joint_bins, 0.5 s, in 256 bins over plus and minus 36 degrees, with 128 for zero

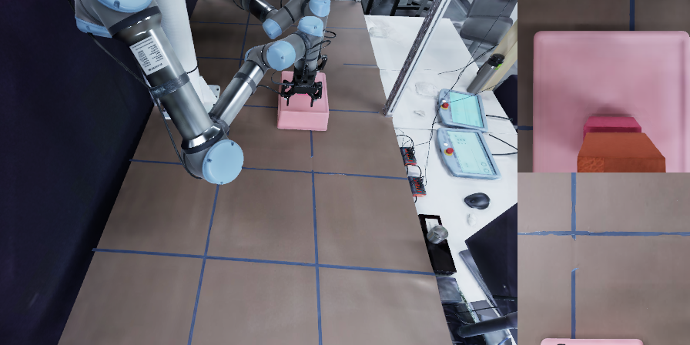R joints 52 -58 110 -111 123 138, 513 -266 252, 0 0 -100, -100 1 0, 87. L joints -41 -155 -74 -80 -117 -148, 561 -8 204, 0 0 -100, 100 0 0, 58. Camera 412 -1133 1017, -4 58 -82, 100 7 0

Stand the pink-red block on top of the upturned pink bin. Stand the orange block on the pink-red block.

128 128 128 128 128 128 254 128 128 129 127 128 128 50
